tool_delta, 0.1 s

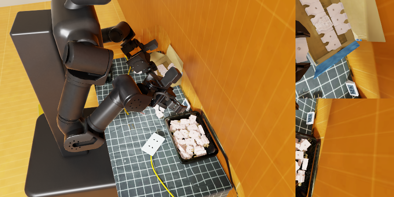R 144 833 774, 71 60 36, 44 3 -90, 105. L 43 987 1129, 63 77 -5, -8 1 -100, 47. Camera 1094, 0 73 68, 100 0 0

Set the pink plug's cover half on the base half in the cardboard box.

L518480505512501485488
